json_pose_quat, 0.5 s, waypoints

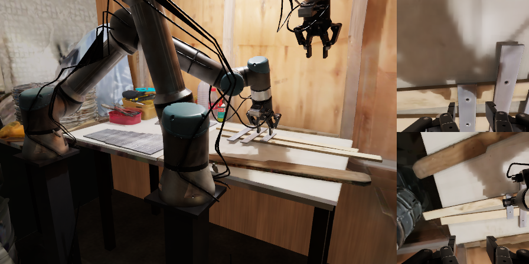R 437 -533 365, 34 -8 -94, 22 97 0, 46. L 544 -350 52, 42 -1 -91, 5 100 1, 46. Camera -571 -664 385, 83 47 -29, 49 -87 0
{"right": {"position": [0.437, -0.533, 0.365], "rotation": [0.175, 0.111, 0.978, -0.019], "gripper": 0.046}, "left": {"position": [0.544, -0.350, 0.052], "rotation": [0.213, 0.023, 0.977, 0.000], "gripper": 0.046}}

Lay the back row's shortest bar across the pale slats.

{"right": {"rotation": [0.175, 0.112, 0.978, -0.019]}, "left": {"position": [0.634, -0.183, 0.058], "rotation": [0.200, -0.037, 0.979, 0.011]}}
